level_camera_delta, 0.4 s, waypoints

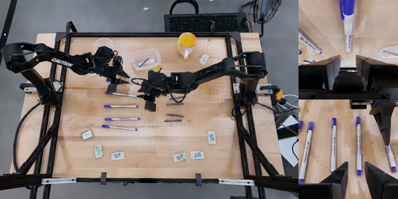R -49 901 321, -77 64 7, 9 0 100, 20. L -115 938 405, 76 65 -9, 11 1 99, 23. Camera 972, -1 95 31, 100 1 0

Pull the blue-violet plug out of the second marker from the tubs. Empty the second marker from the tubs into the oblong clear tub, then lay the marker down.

R496541509500504499501 L500500500500500500501
